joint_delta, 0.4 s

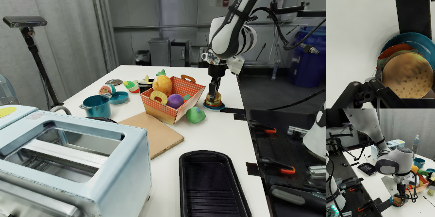R joints -13 9 -17 -150 8 159 -26, 371 -227 40, 0 0 -100, 18 98 0, 68. Camera 386 580 431, 24 -84 -49, -97 -26 -4

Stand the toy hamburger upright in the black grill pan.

R506479493496481481518460
